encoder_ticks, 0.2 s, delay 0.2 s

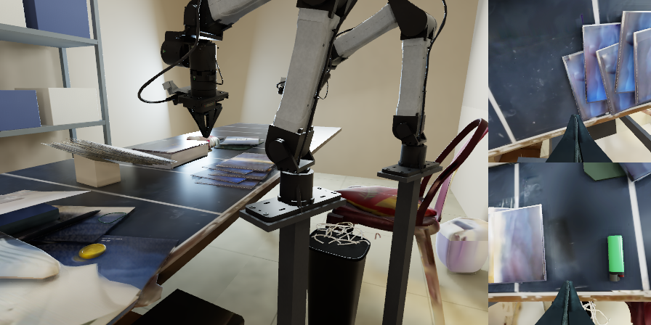R joints 9 91 65 -34 -16 -9, 375 -127 131, 42 34 -84, 41 -90 -15, 0. L joints 19 77 60 -65 9 0, 242 286 136, 19 -11 -98, 30 -94 16, 0. Camera -390 647 230, 78 -59 -23, -60 -80 0
2148,3083,2783,1658,1870,1941,0,2266,2922,2734,1307,2155,2049,0

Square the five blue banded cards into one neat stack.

2180,3197,2783,1796,1807,1915,0,2300,2963,2659,1371,2197,2016,0
